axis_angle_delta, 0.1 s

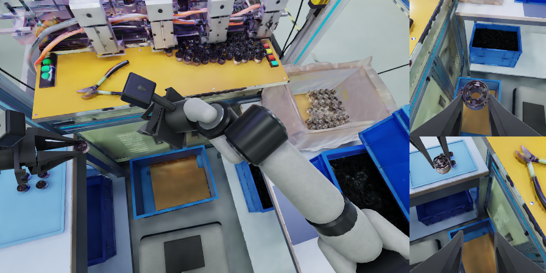R 460 25 283, 25 75 -61, 95 -30 1, 31. L 438 176 250, 17 -83 -53, -98 -20 -1, 24. Camera 268 -40 652, 37 -14 -92, -16 -98 9

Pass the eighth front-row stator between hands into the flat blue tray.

right position: 0.7 -1.8 -0.5; rotation: -0.07 0.12 -0.99 5.6; gripper: 3.0
left position: -0.6 1.9 -1.4; rotation: -0.03 0.03 1.00 4.7; gripper: 2.0
